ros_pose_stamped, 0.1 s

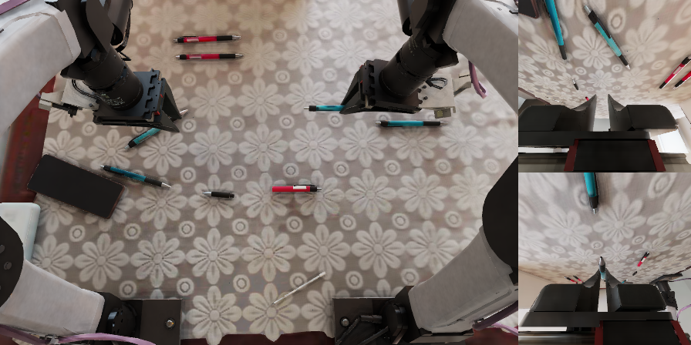R 358 -164 77, -3 16 -99, -100 8 5, 9. L 324 145 93, -4 -12 -99, 100 -8 -3, 23. Camera 85 -1 609, 28 -1 -96, -1 -100 0
right_pose: {position: {x: 0.3575, y: -0.1643, z: 0.0771}, orientation: {x: -0.675, y: 0.733, z: 0.071, w: 0.043}}
right_gripper: {position: 0.0088}
left_pose: {position: {x: 0.3240, y: 0.1451, z: 0.0929}, orientation: {x: 0.732, y: 0.678, z: -0.055, w: 0.030}}
left_gripper: {position: 0.0226}

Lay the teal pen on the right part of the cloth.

right_pose: {position: {x: 0.3325, y: -0.2287, z: 0.0680}, orientation: {x: -0.702, y: 0.702, z: 0.095, w: 0.077}}
right_gripper: {position: 0.0000}
left_pose: {position: {x: 0.2887, y: 0.2101, z: 0.0749}, orientation: {x: 0.791, y: 0.609, z: -0.055, w: 0.029}}
left_gripper: {position: 0.0229}
